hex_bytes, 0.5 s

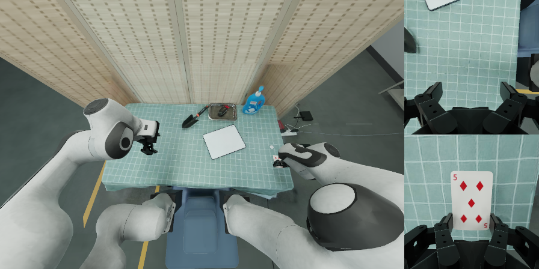R 515 795 98, -8 99 -7, 99 7 -10, 52. L -250 579 189, 14 99 -2, -1 -1 -100, 85. Camera 891, -1 92 38, 100 1 0

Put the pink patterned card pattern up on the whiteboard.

AC53D7621ADE516AEBDCD9DC72696F80DBC17F6000
